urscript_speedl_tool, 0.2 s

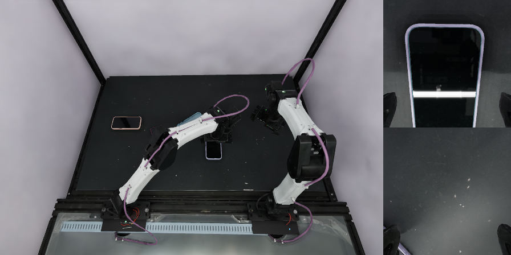R 301 815 498, 0 99 16, 81 10 -58, 93. L 83 894 468, -1 99 17, 100 1 0, 93. Camera 940, -3 86 52, 100 3 0

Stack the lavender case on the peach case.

speedl(in_tool([0.000, 0.000, 0.000, 0.00, 0.00, 0.00]), a=5) # right
rq_move(1) # right
speedl(in_tool([-0.003, -0.001, 0.031, 0.00, 0.00, 0.00]), a=5) # left
rq_move(0) # left
